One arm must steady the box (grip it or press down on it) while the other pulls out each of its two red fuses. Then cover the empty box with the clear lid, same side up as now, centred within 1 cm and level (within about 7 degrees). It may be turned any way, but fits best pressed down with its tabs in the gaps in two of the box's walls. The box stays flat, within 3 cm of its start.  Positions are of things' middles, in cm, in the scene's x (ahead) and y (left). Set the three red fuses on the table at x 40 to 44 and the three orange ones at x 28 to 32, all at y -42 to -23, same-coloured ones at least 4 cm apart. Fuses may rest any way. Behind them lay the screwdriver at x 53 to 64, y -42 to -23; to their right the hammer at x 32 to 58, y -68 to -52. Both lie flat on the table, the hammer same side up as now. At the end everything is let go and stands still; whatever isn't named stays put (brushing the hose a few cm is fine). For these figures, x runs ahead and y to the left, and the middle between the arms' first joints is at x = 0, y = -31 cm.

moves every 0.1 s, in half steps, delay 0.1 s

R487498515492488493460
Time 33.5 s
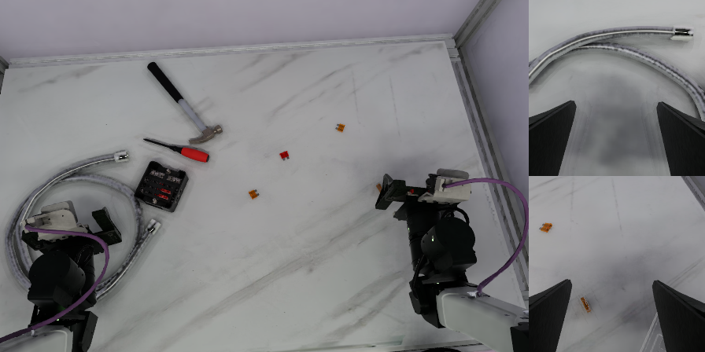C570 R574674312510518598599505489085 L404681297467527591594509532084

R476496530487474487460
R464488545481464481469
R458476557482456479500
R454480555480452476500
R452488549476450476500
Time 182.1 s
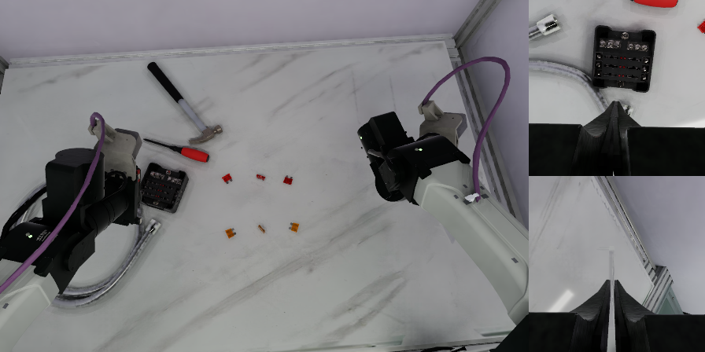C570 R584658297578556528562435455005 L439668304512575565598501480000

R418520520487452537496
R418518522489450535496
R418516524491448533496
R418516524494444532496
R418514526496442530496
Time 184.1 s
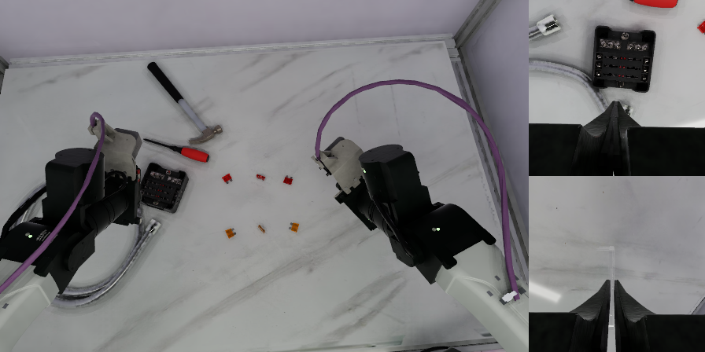C570 R544664300483580558569468565005 L439668304512575565598501480000

R408482529527432516496
R408482527529432516496
R408480525531432516496
R408480523533432517496
R408476523535432517496
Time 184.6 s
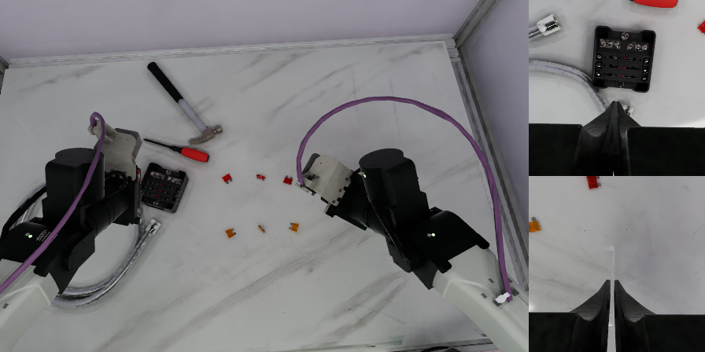C570 R534665301461574554546465582005 L439668304512575565598501480000

R408476523537434517496
R406476521537434517496
R406478521537434517496
R406480519537434517496
R408486517537434517496
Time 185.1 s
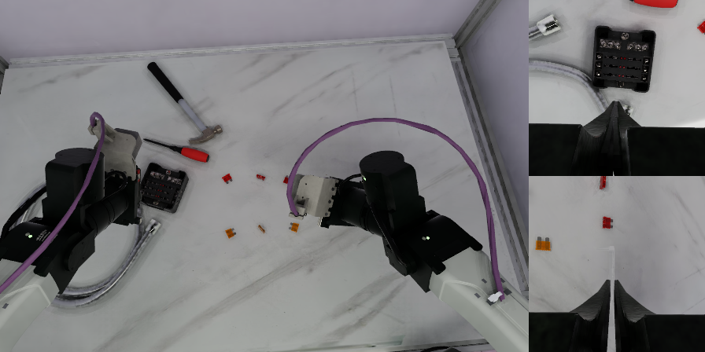C570 R524663302441565548520454586005 L439668304512575565598501480000

R411488513537434519496
R411486511539434519496
R413484511539436521496
R415482510541436521496
R417482510543438521496
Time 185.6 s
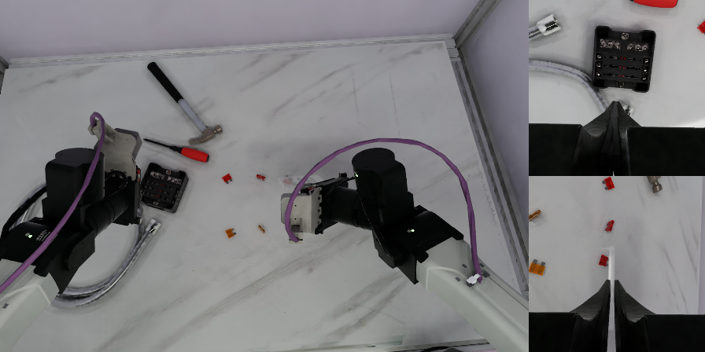C570 R513664303424555535495442581005 L439668304512575565598501480000

R417482506542438523496
R419482506544440523496
R421480504544440525496
R421478504546440528496
R423472504546440530496
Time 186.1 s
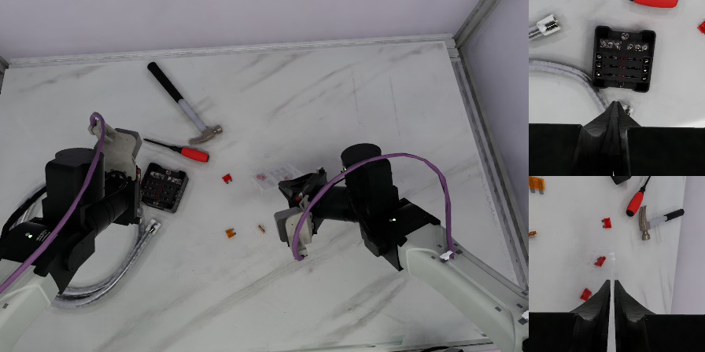C570 R504666303412544519478428566005 L439668304512575565598501480000

R421468504548442532496
R421460506550442532496
R421458506552444534496
R423458504551444536496
R426464498549444538496
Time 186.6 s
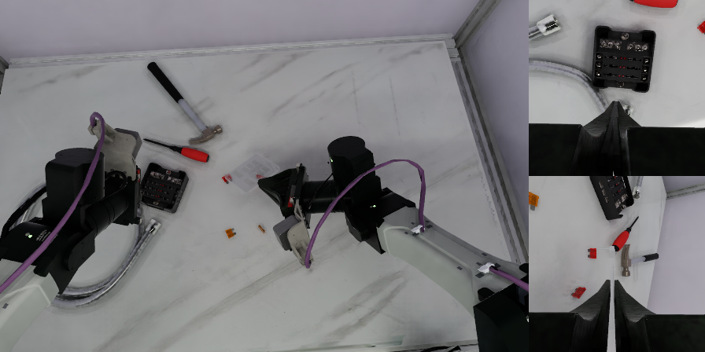C570 R495666304405532503472414543005 L439668304512575565598501480000

R426466494549444538496
R425468490549444538496
R425468488549444540496
R419474486547446540496
R413482487545446540496
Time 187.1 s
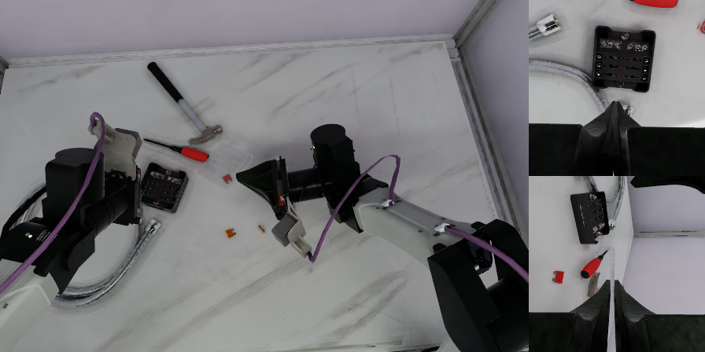C570 R484665306403519484479404516005 L439668304512575565598501480000

R407496489534456533496
R404504491524464526496
R429502487515474519496
R436504491507482513496
R444504494501488508496
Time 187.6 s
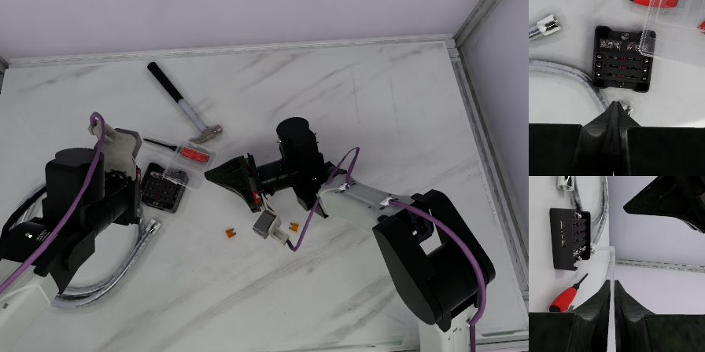C570 R471667306405512471487401502005 L439668304512575565598501480000

R444508500498490506496
R448516498496492506496
R456522497496494504496
R464522497498496504496
R468518500
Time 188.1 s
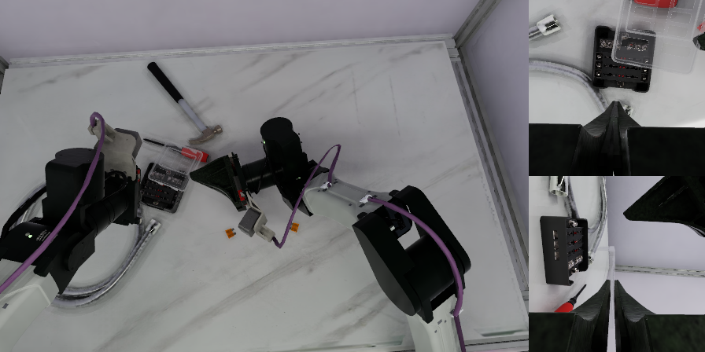C570 R464669307406511469487401505005 L439668304512575565598501480000

R470514500500494504496
R472514498502494504496
R472518496502494504496
R475524492500492502496
R477520490500492502496
